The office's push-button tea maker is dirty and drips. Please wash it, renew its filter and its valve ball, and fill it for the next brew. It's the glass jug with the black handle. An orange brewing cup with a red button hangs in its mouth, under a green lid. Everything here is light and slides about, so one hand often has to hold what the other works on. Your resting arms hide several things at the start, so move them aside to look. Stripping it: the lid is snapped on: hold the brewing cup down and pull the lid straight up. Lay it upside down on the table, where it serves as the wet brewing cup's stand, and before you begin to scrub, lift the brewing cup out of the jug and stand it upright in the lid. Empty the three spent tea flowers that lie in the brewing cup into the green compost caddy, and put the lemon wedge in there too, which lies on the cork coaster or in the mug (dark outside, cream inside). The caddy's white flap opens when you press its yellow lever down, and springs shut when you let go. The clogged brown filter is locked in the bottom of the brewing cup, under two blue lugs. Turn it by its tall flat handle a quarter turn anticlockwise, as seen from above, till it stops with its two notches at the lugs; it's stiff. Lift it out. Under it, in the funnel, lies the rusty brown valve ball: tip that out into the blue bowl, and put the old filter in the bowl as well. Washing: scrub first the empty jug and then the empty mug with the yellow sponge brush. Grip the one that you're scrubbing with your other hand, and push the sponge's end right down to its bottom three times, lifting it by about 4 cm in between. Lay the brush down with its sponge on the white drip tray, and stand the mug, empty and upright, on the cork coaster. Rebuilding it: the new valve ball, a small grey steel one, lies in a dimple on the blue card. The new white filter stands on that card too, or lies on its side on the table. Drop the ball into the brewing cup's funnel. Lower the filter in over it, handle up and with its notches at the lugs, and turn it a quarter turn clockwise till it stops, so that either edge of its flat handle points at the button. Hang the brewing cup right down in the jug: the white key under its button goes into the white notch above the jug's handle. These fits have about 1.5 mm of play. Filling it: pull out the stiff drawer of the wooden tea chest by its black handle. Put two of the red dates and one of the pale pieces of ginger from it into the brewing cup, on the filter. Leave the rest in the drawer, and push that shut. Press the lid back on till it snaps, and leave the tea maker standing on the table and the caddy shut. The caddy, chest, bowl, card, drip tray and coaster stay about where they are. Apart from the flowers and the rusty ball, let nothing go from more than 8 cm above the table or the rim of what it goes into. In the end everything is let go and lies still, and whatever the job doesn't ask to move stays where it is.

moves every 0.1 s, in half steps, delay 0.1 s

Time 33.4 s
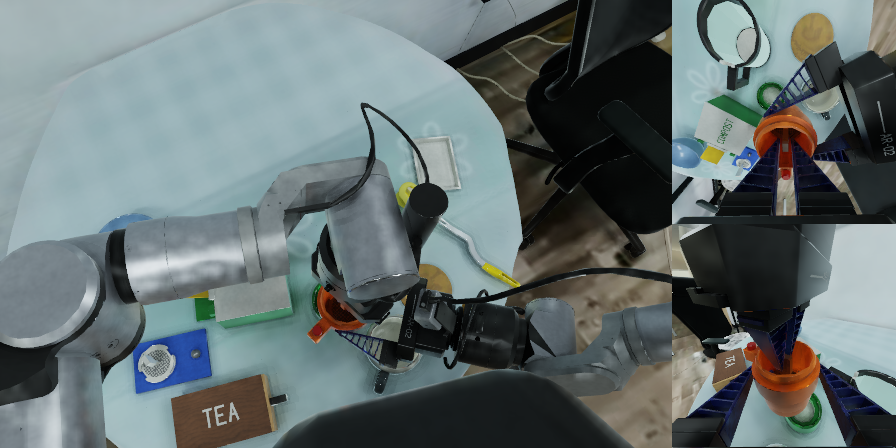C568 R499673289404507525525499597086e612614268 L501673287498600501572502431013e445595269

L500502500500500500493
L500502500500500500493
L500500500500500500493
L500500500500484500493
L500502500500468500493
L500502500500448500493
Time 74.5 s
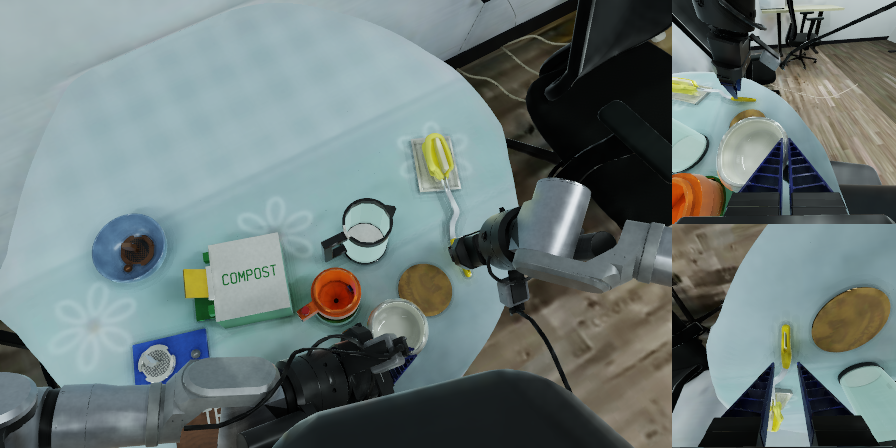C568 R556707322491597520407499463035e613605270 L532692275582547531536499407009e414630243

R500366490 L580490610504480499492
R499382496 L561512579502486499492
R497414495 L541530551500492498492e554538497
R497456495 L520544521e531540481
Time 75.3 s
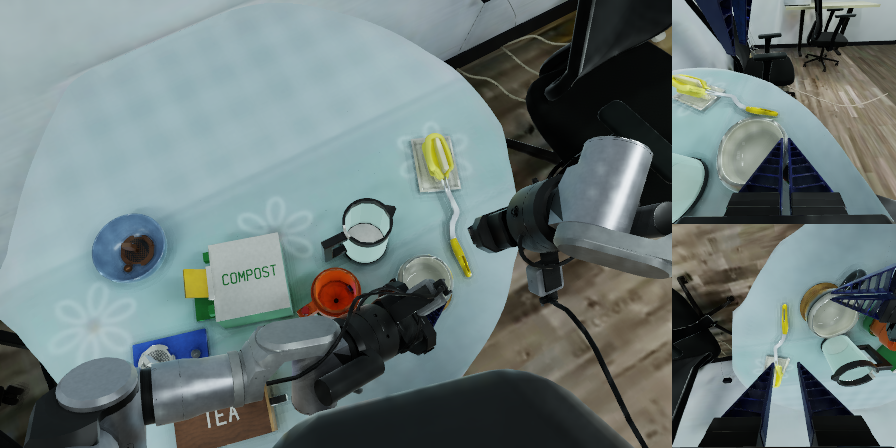C568 R557681319490597521407499463035e617589266 L546702296577547543548501412009e434641247

L509498496
L507498496
L506498493
L506496493
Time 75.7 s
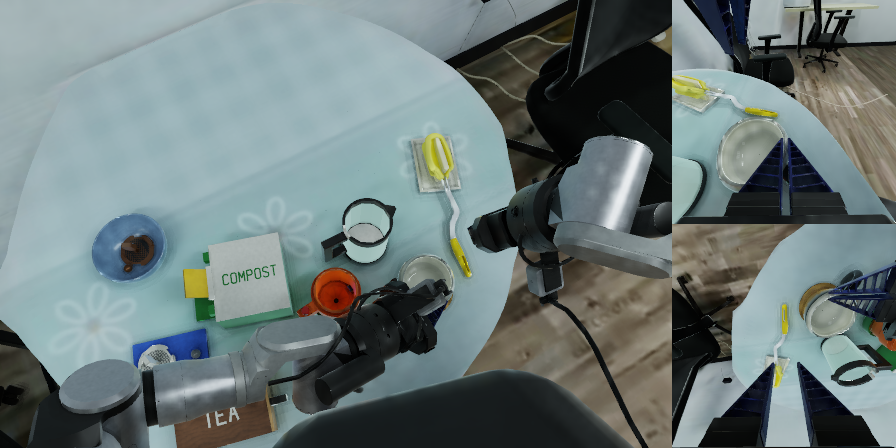C568 R557681319490597521407499463035e617589266 L546703296577547543548501412009e434641247

L506496493
L506496493
L505498495
L505498495
L505498495
L505498495
L505498495
L505498495
L505498495
L503498497
L502498499
L502498499
L502498499
L502498499
L502498499
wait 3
R490500489492510506540 L502498499500500498524
R482502481485520513540 L502498499500500498524
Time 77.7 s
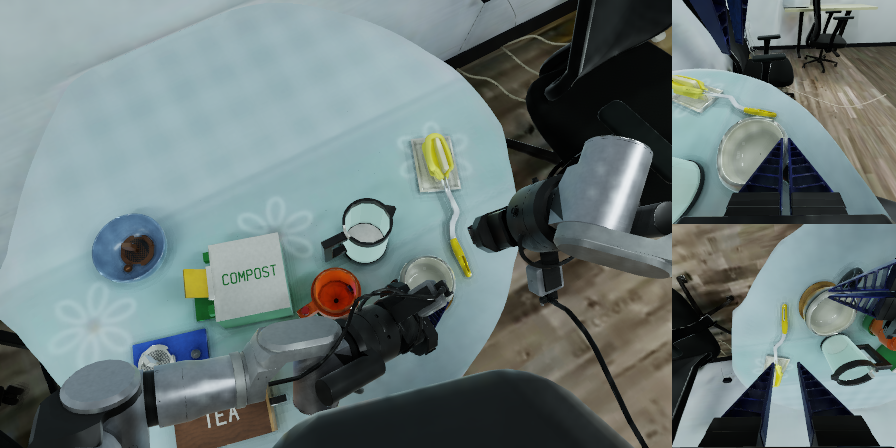C568 R557681319489597520407497464042e617589266 L547703296578546542548500412012e434642246

R474504473476532523540 L500500502500500500517
R465504465468542529536 L497498503
R466506463466546531523 L492484500
R464508462466544531509 L484470496
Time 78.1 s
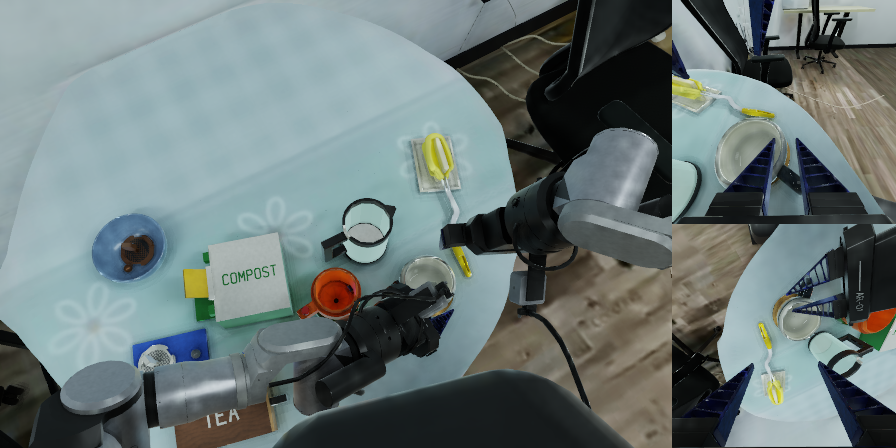C568 R550681312474597505404475492098e618590265 L547702295578546542547500412031e434641246

R466510463464544530500 L471448493500498500500
R465510467464546530500 L460434486500496502500
R464512471464546530500 L430438485488482505500
R462514470464544530500 L405450483475468508500
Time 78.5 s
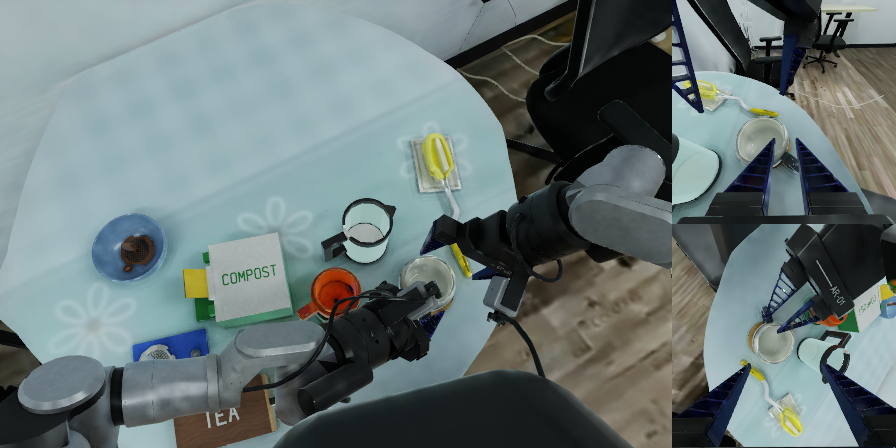C568 R541683304452587492416456532103e619593264 L539693292576549544551498414031e425636247

R461516474464544530500 L389464483469462511500
R459518476462546530500 L386470485467460510500
R458520479462546530500 L382480486469458511500e446474468
R457522481463544532500 L382486486469458511500e450476467
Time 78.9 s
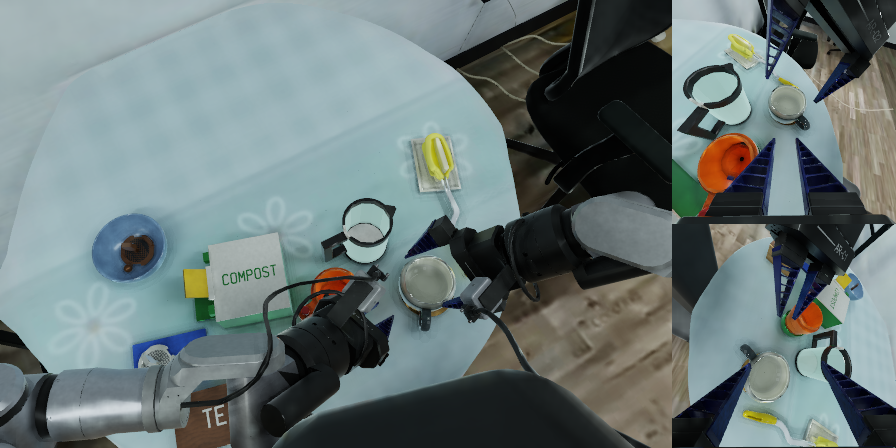C568 R531685299430570491444453568103e620599261 L515687288557566549574484435031e412627244

R458524486463544532500 L381496484464458512500
R457526490464546530500 L380494487466458512500
R454526493464546530500 L379492491468456513500
R454526493461544532500 L377494489468456515500e465464473
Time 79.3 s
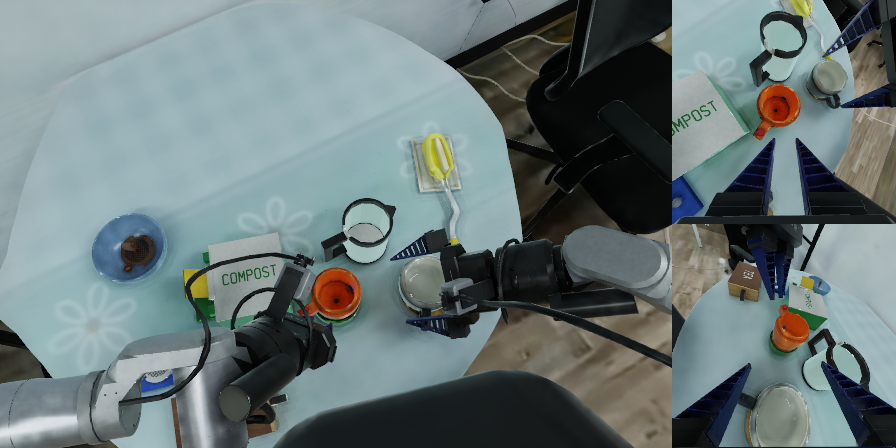C568 R521689296413550501482466592103e620611256 L490687283536583543592478467031e402619239

R456528494461544532500 L377496491468458515500e468468472
R456528496464546530500 L377500489466456512500
R466522496472536524500 L374512492468456513500
R474518496479526518500 L376522493468456515500
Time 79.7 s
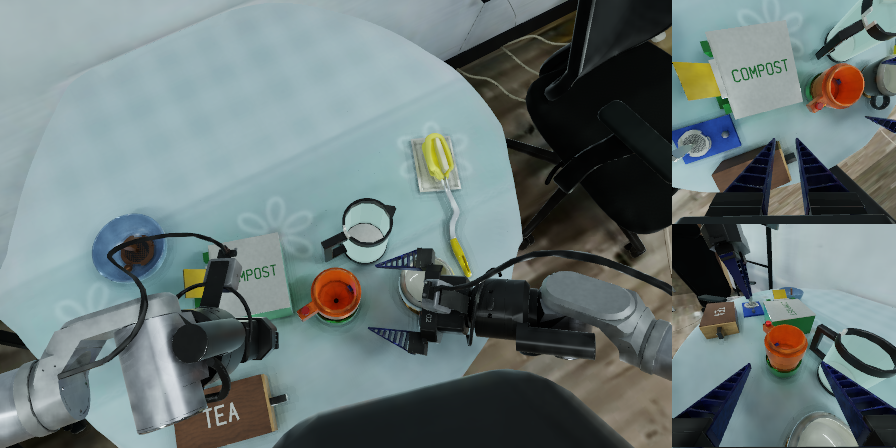C568 R511693295407531519517491598103e618627247 L465688279516595526599483502031e396612234

R489510502490514508500 L379538489468458515500
R498506500495504503500 L385550491470460513500
L406546490475468510500
L430536491482476508500e501520494
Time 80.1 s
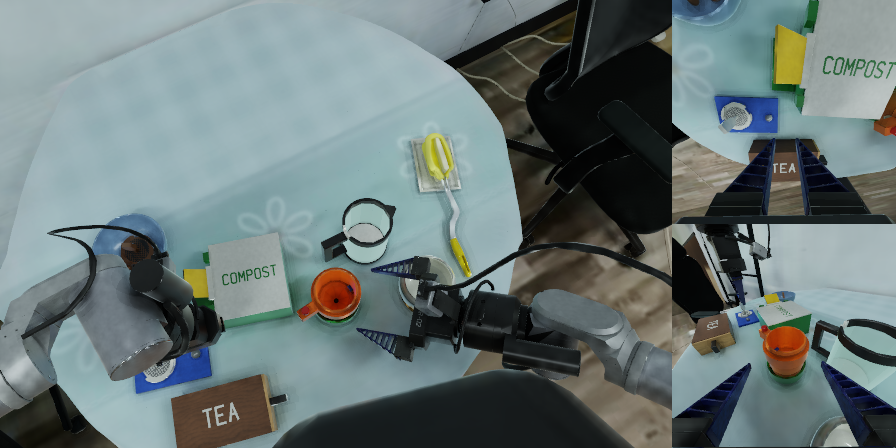C568 R509695295407528525526499597103e616633242 L442696276502600507595496532031e394609231

L464518495491488504500e503518495
L488506499
L497500503
hold
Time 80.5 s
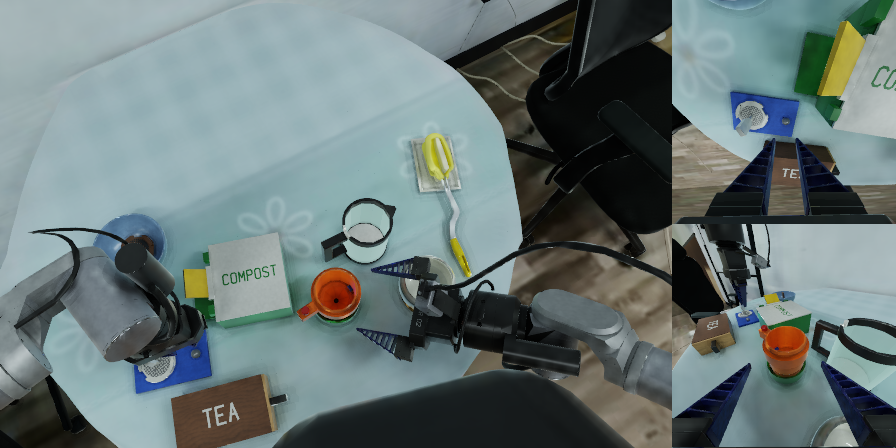C568 R509695295407527525526500597103e615633242 L436699275500600500592500539031e394612230

L496500501
L496500501
L496500501
L496498501
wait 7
R483504504 L502516499
R465508510 L505532497
R447514516 L508546494
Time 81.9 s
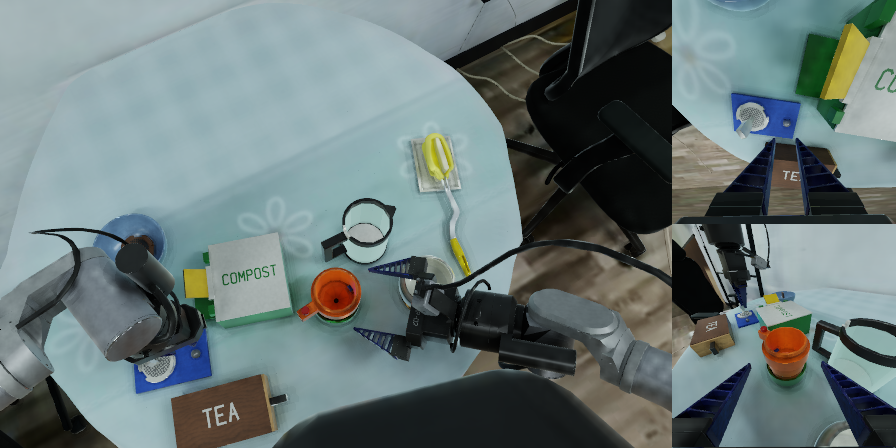C568 R506696296407527525526500597103e614634243 L435701275499600501592500539031e395613230

R440518518 L505550495
R452514513 L503546495
R467512509 L501542496
R485508504500500498469 L500532498
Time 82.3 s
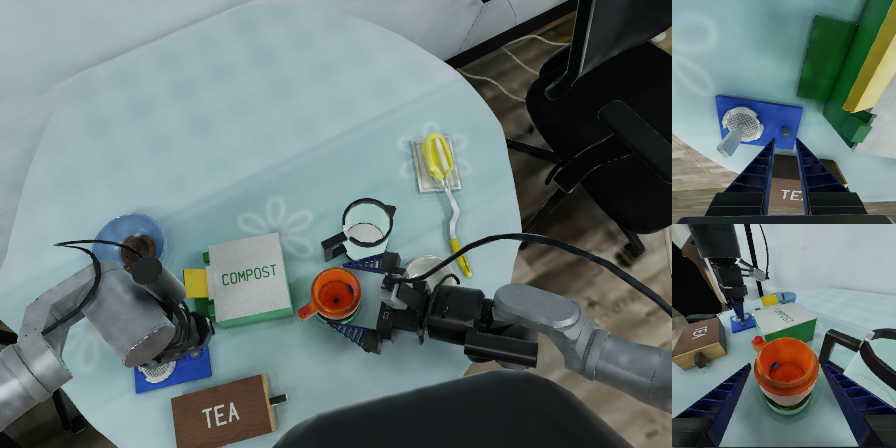C568 R496698299407527525526500597103e608639248 L436710275500600500592500540031e396617230

R495502503500500498469 L502522499
R501500502502500499482 L502510500500500500475
R502500500502500499487 L502504500500500500475
R502500500500500500487 L502502500500500500488
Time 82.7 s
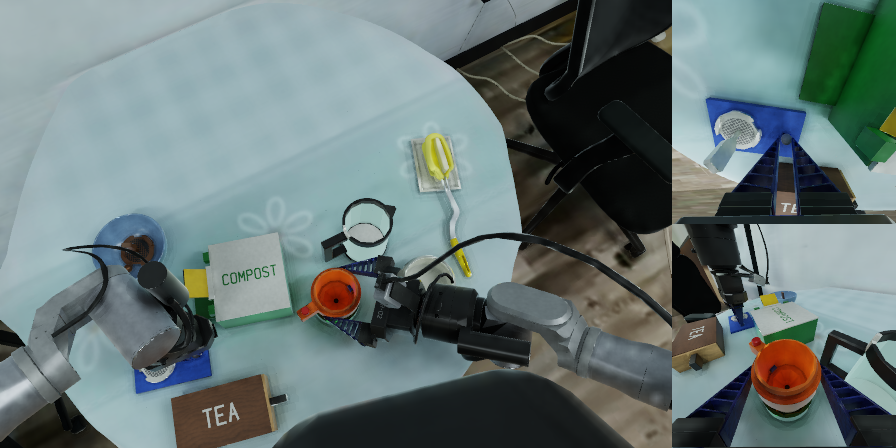C568 R495699299407528525526500597086e606640249 L436714274499600500592500540017e397619230

R500500500500500500487 L502502500500500500492
L502502500500500500492
L502502500500500500492
R500482500
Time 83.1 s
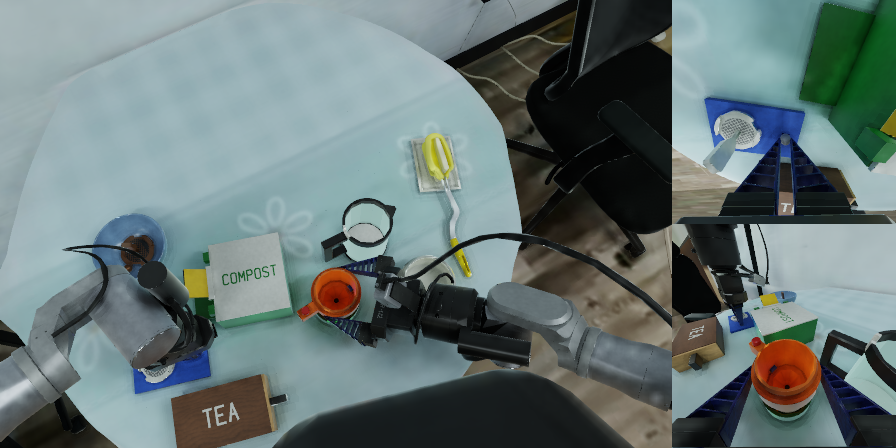C568 R495699299407528525526500597086e607639250 L436714274499600500592500540015e397619230

R500464500
R490428500 L502484500
R480402499 L502466500
R443394497502492500490 L502426507
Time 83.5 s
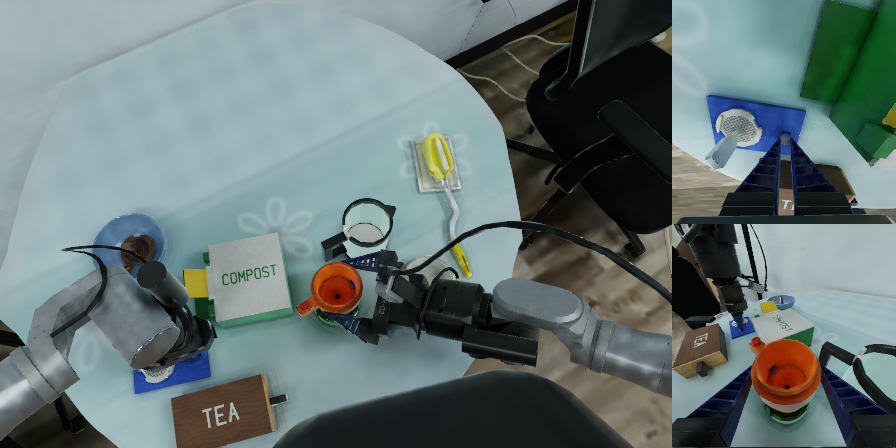C568 R494690300408529526527500596086e609633254 L436712274499600499592501540015e397618230

R413398495502488500490 L504398507
R386422495504486501490 L505376512e484452496
R373448496504486501490 L506368508e486450499
R396470496502488500490 L506364510
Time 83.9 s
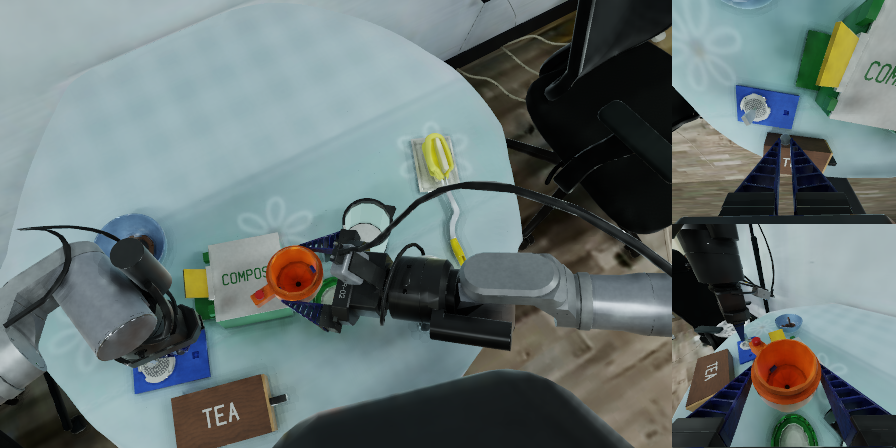C568 R475672300406528520521500598086e603623271 L436691274499600498591501540015e394609230

R425480503502492500490 L503364511504500499490
R464494504 L505364512
R489496502 L505364512502498500490
L531380532499484498490
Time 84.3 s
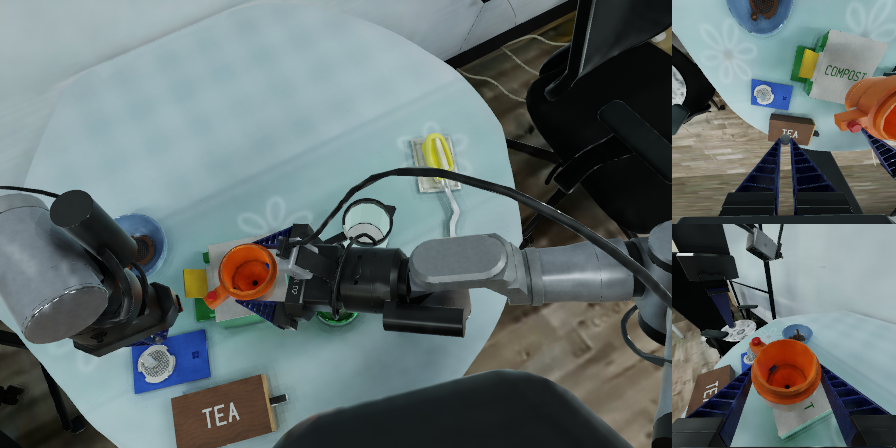C568 R462669299405527515516500599086e591621281 L437663274500600498591501541015e393597232

L555396554497472495490e543448568
L584438572492462492490e562460585
L595474585490452491490
L596518579488452491490
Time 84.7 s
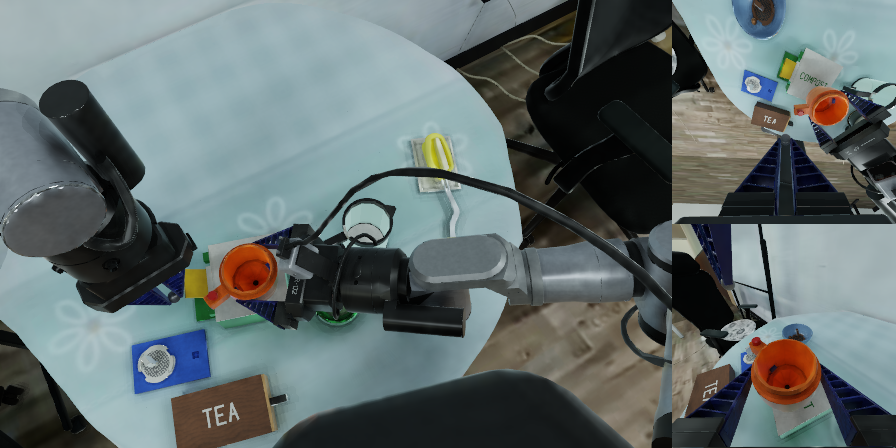C568 R462669299405527515516500599086e591621281 L450646286506600494579499562015e402589245

L588542577490456491490
L556558549493472494490e545510536
L525560523497488497490e518504512
L502536509
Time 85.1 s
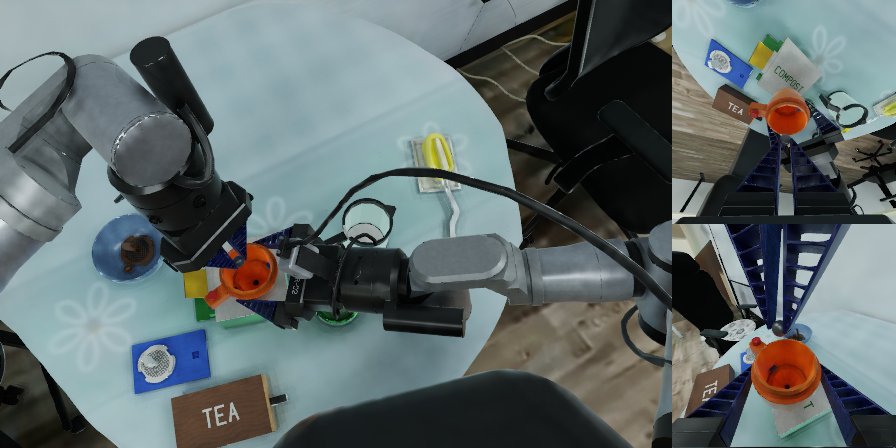C568 R463669299405528515516500599086e591621281 L465655298514599490561500579015e414592256

L501510502
hold
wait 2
L504510501
L504518501
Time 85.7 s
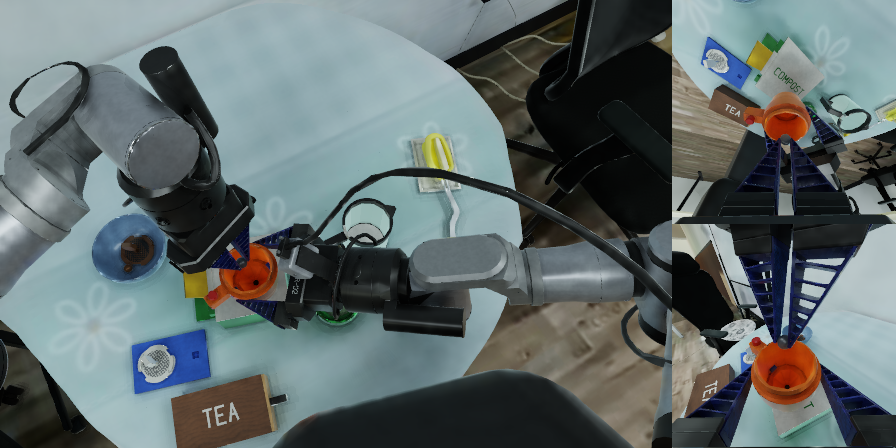C568 R463669299405527515516500599086e591621281 L466658299514599489560500580015e415593257

L505534497
L505542495
L503538495e498506500
L501528496e500500500
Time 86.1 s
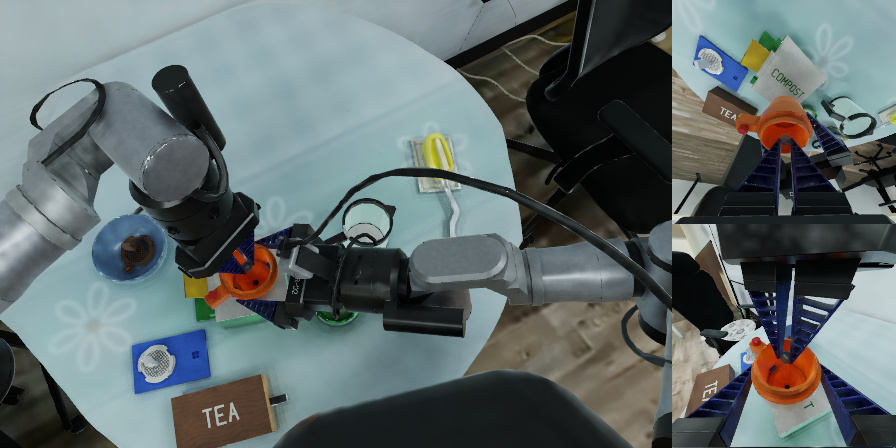C568 R462669299405527515516500599086e591621281 L466665298514598490560500580015e415596257

L498512500500500502514
L500502500500500500509
L502500500502500500505
hold
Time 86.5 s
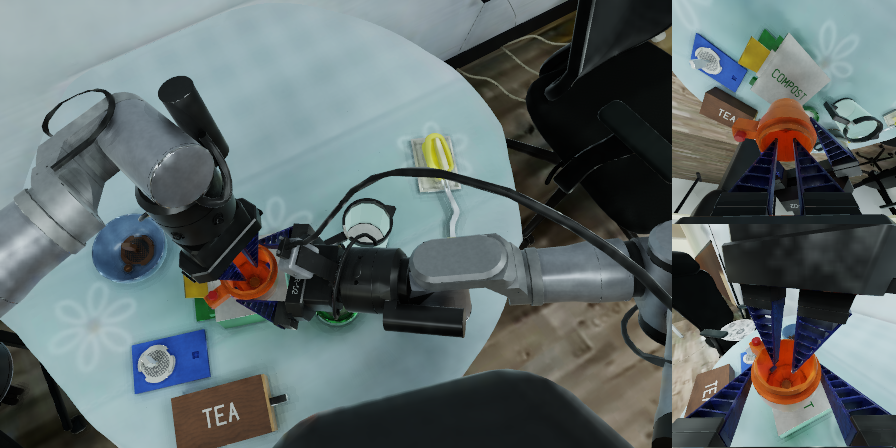C568 R463669299405528515516500599086e591621281 L466667298513599489559501580024e415596257

hold
hold
L500476502
L500454502
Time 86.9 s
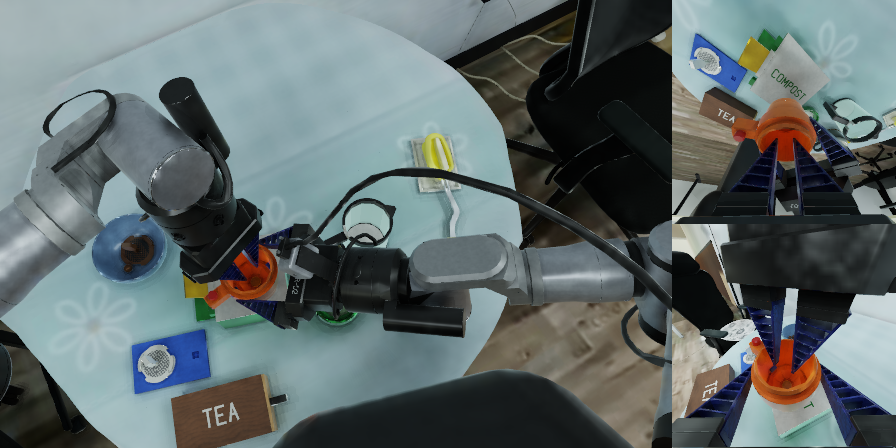C568 R463669299405528515516500599086e591621281 L466667298513599490560501580024e414595257

L501442502
L500444502
L483456492500486502516
L469468484499472504516
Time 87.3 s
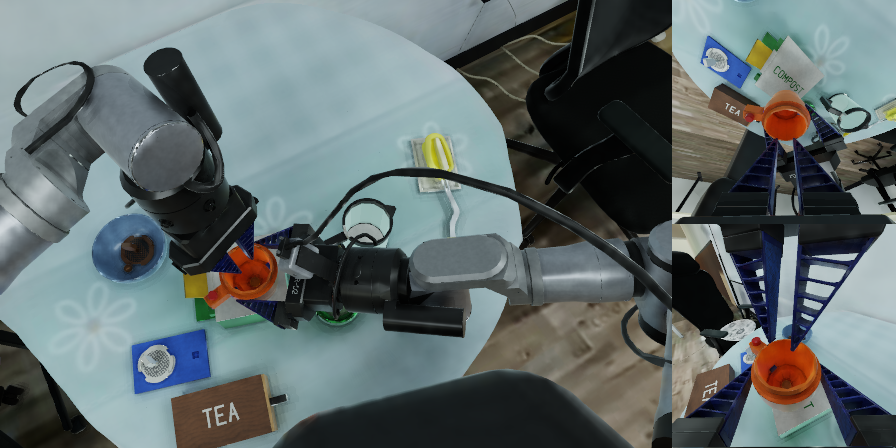C568 R463669299405528515516500599086e591621281 L466656298513599490558501582027e413590255

L444486468499456506508
L430494456500442508500e432470432
L423524451500438508500e432480424
L425546451500440508500
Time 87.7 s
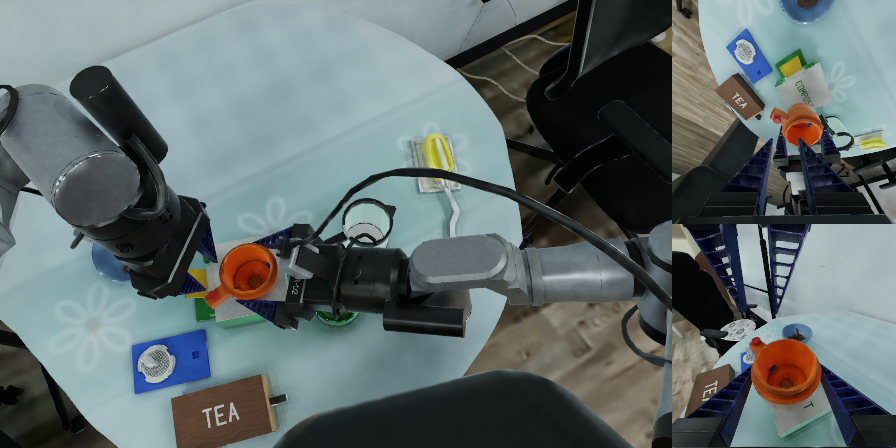C568 R463669299405528515516500599086e591621281 L453654292512599495523502597039e403586245

L424574449496440507500
L427588452496442507500
L428596450496442509500
L428594450498442508500
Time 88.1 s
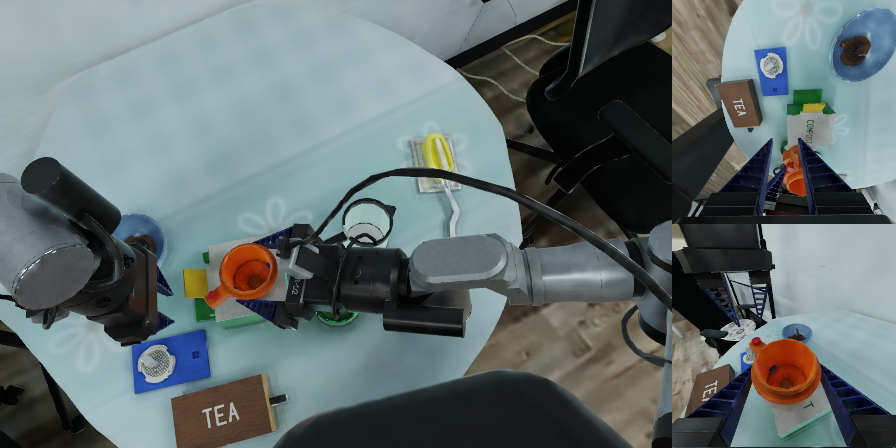C568 R463669299405528515516500599086e591621281 L437669283507600499477502597039e393586231

L430594450498442508500
L430596448496442507500
L446576458497456505500
L459556465497468503500
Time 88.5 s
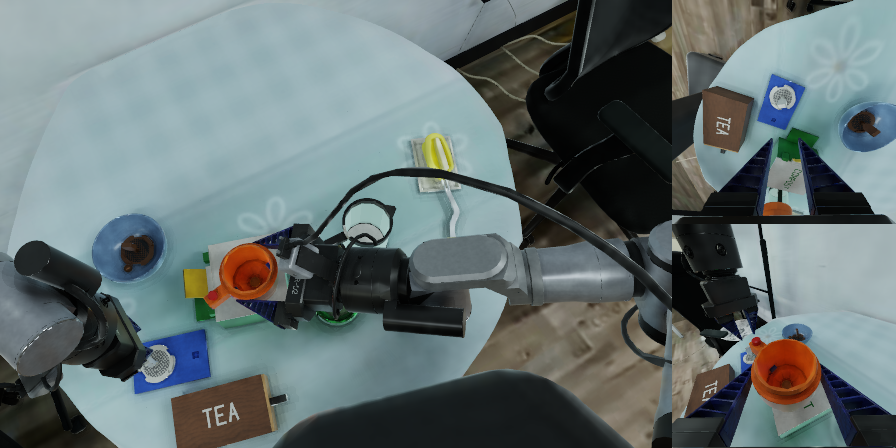C568 R463669299405528515516500599086e591621281 L422687275501600500439500579039e388589221

L481528485500484502500e495516486
L494510492e498512493
hold
hold
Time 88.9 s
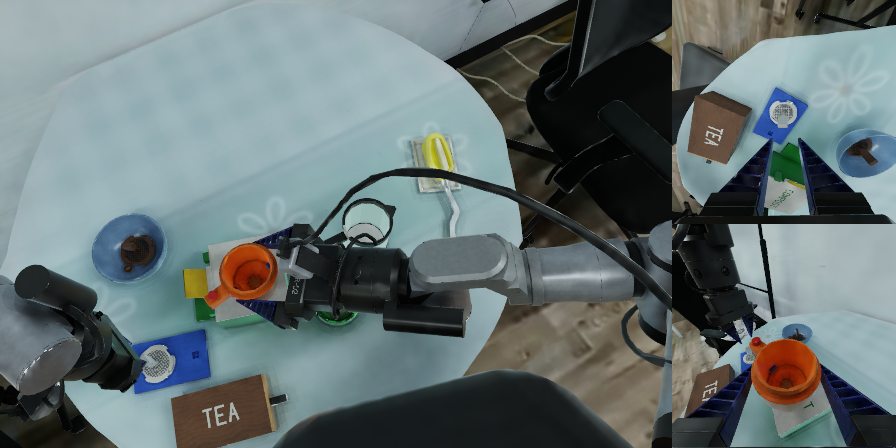C568 R463669299405528515516500599086e591621281 L419693272500600500431500572039e388592219

hold
R482502498500496500490 L501518496
R464504495500490500490 L501536494
R438508491500482500490 L502550492
R422514489500478500490 L501554494
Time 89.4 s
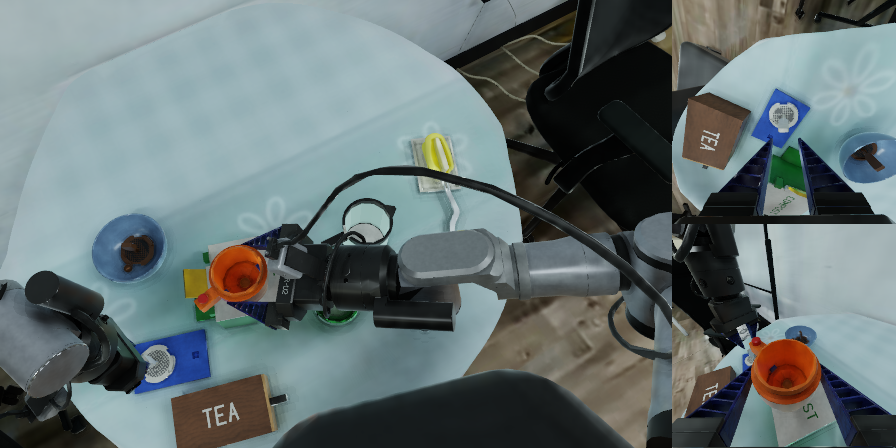C568 R457669298404527510511500599086e586621283 L419697272500600500431499572039e388594219

R434510492500482500490 L501542496
R455510499500488498490 L499528498
R479508503 L498514500500500500468
R494504501 L500506498498502500468
